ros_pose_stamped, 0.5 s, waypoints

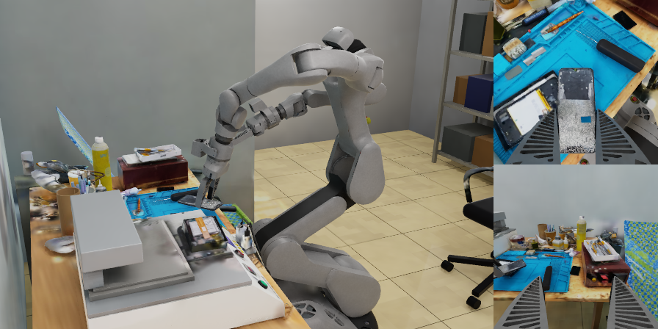R 356 -252 178, 93 1 -35, 1 -100 0, 119. L 527 58 69, 22 -22 -95, -73 -69 0, 67. Camera 952 1694 814, -31 -89 -34, -94 33 0
right_pose: {position: {x: 0.3561, y: -0.2517, z: 0.1777}, orientation: {x: -0.823, y: -0.006, z: -0.568, w: 0.003}}
right_gripper: {position: 0.1188}
left_pose: {position: {x: 0.5273, y: 0.0583, z: 0.0692}, orientation: {x: 0.907, y: -0.391, z: 0.146, w: 0.061}}
left_gripper: {position: 0.0671}

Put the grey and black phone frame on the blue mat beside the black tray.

left_pose: {position: {x: 0.5167, y: 0.1182, z: 0.0640}, orientation: {x: 0.822, y: -0.548, z: 0.128, w: 0.088}}
left_gripper: {position: 0.0618}
